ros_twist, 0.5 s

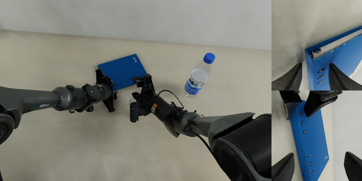R 417 -6 78, 71 61 -36, 44 3 90, 63. L 435 91 25, 62 -18 -76, 76 38 53, 35. Camera 87 -39 622, 50 5 -86, 10 -100 0

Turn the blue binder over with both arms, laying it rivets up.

right_twist: {linear: {x: 0.000, y: 0.000, z: 0.000}, angular: {x: 0.00, y: 0.00, z: 0.00}}
right_gripper: {position: 0.062}
left_twist: {linear: {x: -0.002, y: 0.002, z: -0.004}, angular: {x: -0.02, y: 0.01, z: 0.01}}
left_gripper: {position: 0.033}
